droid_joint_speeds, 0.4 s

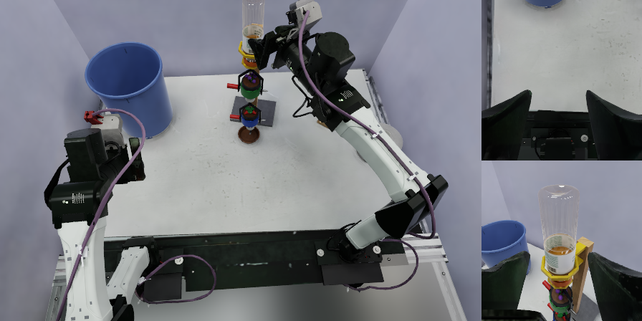R joints 31 88 97 0 0 0, 417 -53 493, 85 51 16, 52 -86 0, 75. L joints 1 47 73 -67 1 1, 195 308 298, 76 2 -65, 2 -100 -1, 67. Camera -158 35 957, 47 -2 -88, -5 -100 0

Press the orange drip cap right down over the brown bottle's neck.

[0.00, -0.12, -0.12, 0.00, 0.00, -0.01, 0.17, 0.00, 0.00, 0.00, 0.00, 0.00, 0.00, 0.25]
